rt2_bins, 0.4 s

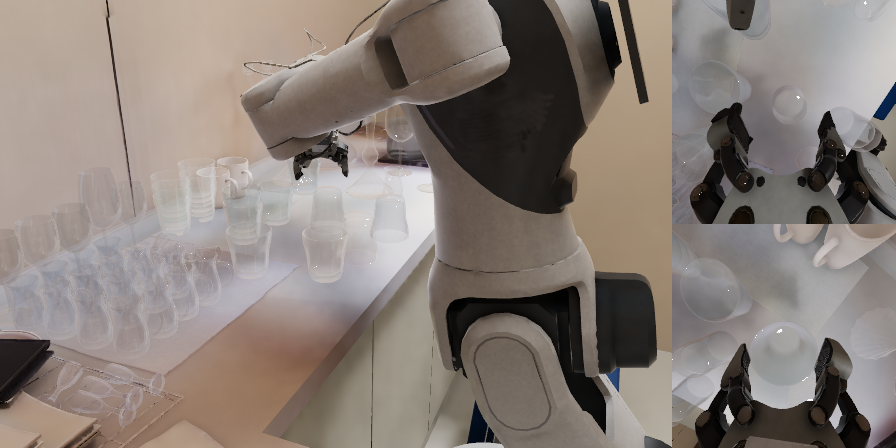R 512 -374 116, 40 29 -87, 58 -82 -1, 93. L 394 -253 129, 20 -46 -86, -92 -39 -1, 95. Camera -185 946 509, 39 -85 -35, -91 -41 -1

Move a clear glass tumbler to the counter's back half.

0 129 128 121 129 128 129 122 124 124 122 128 127 123 55
